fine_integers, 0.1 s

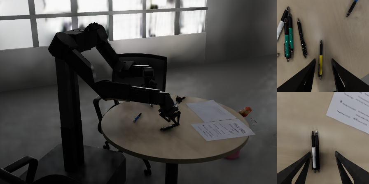R 634 -119 46, 30 26 -92, 83 -54 12, 65. L 397 181 52, 19 -34 -92, -87 -50 0, 42. Camera 993 -1665 797, -32 88 -34, 94 34 0
63384,-11945,4563,-26173,-14631,-6076,6536,39695,18057,5203,25070,-14564,5018,4225

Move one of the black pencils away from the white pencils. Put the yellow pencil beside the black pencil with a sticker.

63536,-11650,3939,-26172,-14638,-6053,6614,39825,19071,4408,25129,-15238,4388,4155
